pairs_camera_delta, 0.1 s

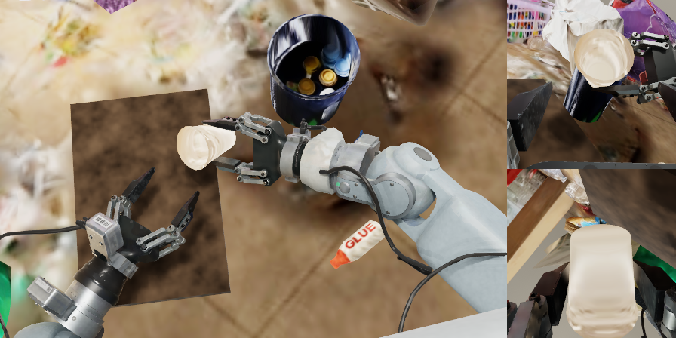R -67 -43 1008, -90 -20 39, -3 92 40, 54. L -114 19 974, 55 -79 26, 77 37 -52, 88. Camera 1175, 0 -29 -96

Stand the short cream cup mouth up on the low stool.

R: position x=-3 y=+5 z=-3 rotation rx=-2.5 ry=+0.6 rz=+1.4 grip=-3 | L: position x=+1 y=+1 z=+2 rotation rx=+0.3 ry=+0.8 rz=-0.2 grip=-1
